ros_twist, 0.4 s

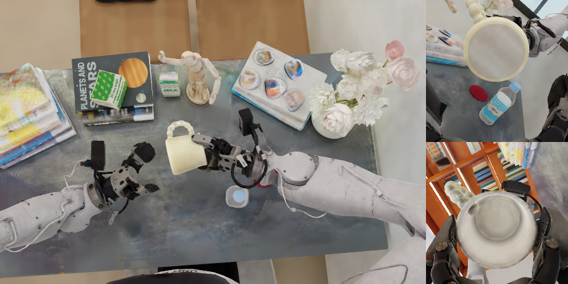R 382 -44 233, 39 89 -22, -41 -5 -91, 88. L 350 57 226, 36 -90 25, -78 -14 61, 120. Camera 252 -68 1183, 15 -2 -99, -8 -100 1

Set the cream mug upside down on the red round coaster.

right_twist: {linear: {x: 0.000, y: -0.001, z: 0.001}, angular: {x: 0.00, y: 0.00, z: 0.00}}
right_gripper: {position: 0.048}
left_twist: {linear: {x: 0.019, y: -0.056, z: 0.012}, angular: {x: 0.01, y: 0.01, z: 0.00}}
left_gripper: {position: 0.120}
